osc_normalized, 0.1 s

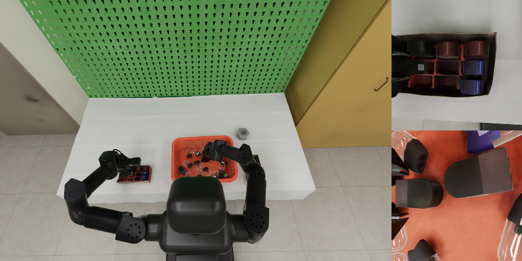R 516 -34 37, 3 37 -93, -100 8 0, 47. L 383 477 121, 0 -1 -100, -100 -3 0, 22. Camera -89 -21 1403, 53 3 -85, 1 -100 -2

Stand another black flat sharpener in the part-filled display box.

[0.002, 0.005, -0.018, 0.000, 0.000, 0.000, 0.13, 0.000, -0.002, -0.014, 0.000, 0.000, 0.000, 1.00]
